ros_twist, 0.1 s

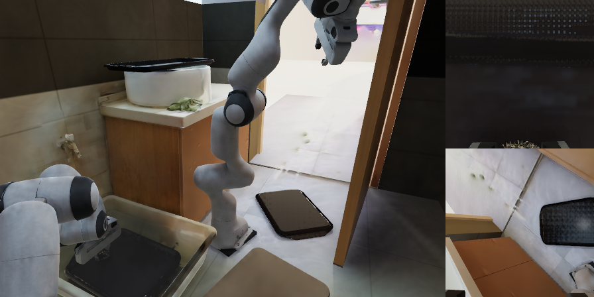R -309 -531 829, 33 -53 -78, -43 66 -62, 66. L 417 -71 29, 0 1 -100, 0 -100 -1, 29. Camera -418 477 864, 40 -83 -38, -90 -44 0

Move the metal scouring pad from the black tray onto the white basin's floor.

right_twist: {linear: {x: -0.003, y: 0.141, z: 0.036}, angular: {x: -0.10, y: -0.06, z: -0.45}}
right_gripper: {position: 0.066}
left_twist: {linear: {x: -0.010, y: 0.000, z: 0.079}, angular: {x: 0.00, y: 0.00, z: 0.00}}
left_gripper: {position: 0.022}
